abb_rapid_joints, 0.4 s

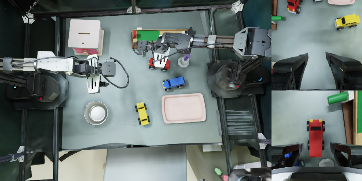R joints -18 7 16 0 66 -3, 105 -117 100, 1 0 -100, 97 -24 1, 57. L joints -2 -22 30 1 55 -3, -4 138 200, -1 -44 -90, -100 0 1, 37. Camera -213 25 1029, 18 -1 -98, -6 -100 0
T_ROB_R: MoveAbsJ [-17.8,6.9,15.9,0.5,66.4,-2.9], vmax, fine, tool0;
T_ROB_R: g_MoveTo 57.2;
T_ROB_L: MoveAbsJ [-2.2,-21.5,30.1,1.0,54.9,-3.3], vmax, fine, tool0;
T_ROB_L: g_MoveTo 36.6;

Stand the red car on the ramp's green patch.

T_ROB_R: MoveAbsJ [-17.9,7.2,17.2,1.0,65.6,-3.3], vmax, fine, tool0;
T_ROB_R: g_MoveTo 57.8;
T_ROB_L: MoveAbsJ [-2.3,-20.9,30.6,1.7,54.7,-3.6], vmax, fine, tool0;
T_ROB_L: g_MoveTo 37.8;
